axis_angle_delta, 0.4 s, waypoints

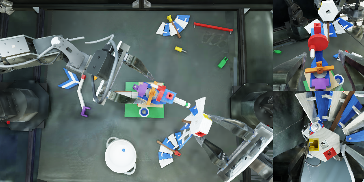R -45 -160 288, 58 73 -35, -79 42 -44, 50. L 45 -17 275, -38 -88 -27, -92 40 -1, 56. Camera 2 -4 694, 9 2 -100, 1 -100 -2

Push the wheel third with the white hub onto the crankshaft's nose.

right position: 1.2 -0.6 -1.2; rotation: -0.95 -0.20 0.26 3.7; gripper: 0.8
left position: 0.4 -0.5 0.4; rotation: -0.75 -0.60 0.26 1.3; gripper: 5.6
